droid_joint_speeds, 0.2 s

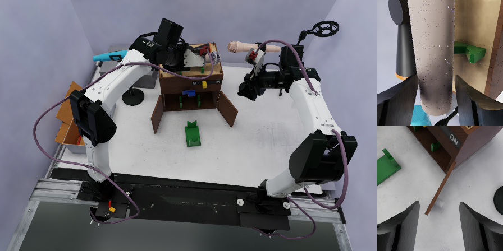R joints 0 88 84 -46 -45 -45, 375 -200 257, 45 71 -54, 87 -49 7, 47. L joints -31 110 117 -48 -6 62, 465 77 293, 70 -30 -65, -70 -11 -70, 41. Camera -188 -13 849, 53 2 -85, 7 -100 2

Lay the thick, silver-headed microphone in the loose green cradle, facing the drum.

[0.00, 0.00, 0.00, 0.00, 0.00, 0.00, 0.44, -0.14, -0.09, 0.31, -0.42, -0.10, -0.14, 1.00]
